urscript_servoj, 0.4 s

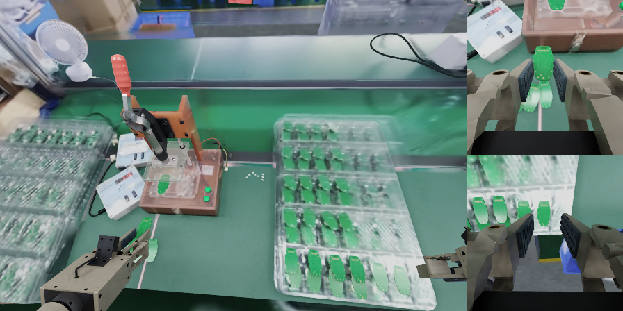R joints 165 -79 46 84 66 -129 -118, 408 -374 118, 0 0 -100, -7 -100 0, 31. L joints -104 -111 159 -113 37 118 -47, 449 197 90, 64 2 -77, -1 -100 -3, 24. Camera 362 -42 561, 54 8 -84, 6 -100 -5
servoj([2.8835, -1.3781, 0.8058, 1.4649, 1.1492, -2.2559, -2.0633]) # right
rq_move(149) # right
servoj([-1.8094, -1.9367, 2.7791, -1.9775, 0.6466, 2.0642, -0.8176]) # left
rq_move(175) # left

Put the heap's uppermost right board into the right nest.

rq_move(153) # right
servoj([-1.8746, -2.0014, 2.7779, -1.7698, 0.6633, 1.8959, -0.9022]) # left
rq_move(218) # left
